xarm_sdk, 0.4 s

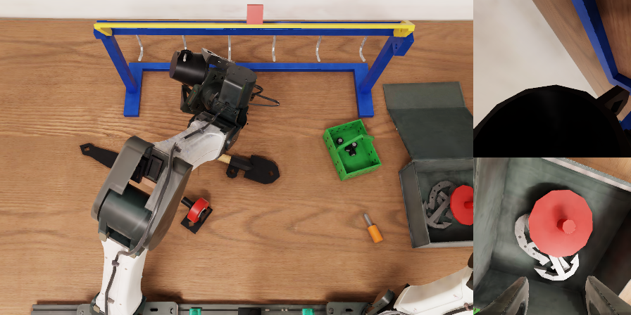R 247 -480 141, 1 0 -100, -93 -36 0, 40. L 524 119 123, 83 44 -34, -54 49 -68, 95. Camera 42 35 898, 34 -1 -94, 0 -100 0
right.set_servo_cartesian([246.8, -480.4, 140.8, -179.7, -0.2, -68.9])
right.set_gripper_position(359)
left.set_servo_cartesian([524.2, 119.4, 123.5, -116.5, 40.5, -79.8])
left.set_gripper_position(844)

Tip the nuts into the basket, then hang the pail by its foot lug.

right.set_servo_cartesian([246.8, -480.4, 140.7, -179.8, -0.2, -68.9])
right.set_gripper_position(366)
left.set_servo_cartesian([485.7, 100.6, 133.9, -118.8, 40.2, -82.3])
left.set_gripper_position(841)
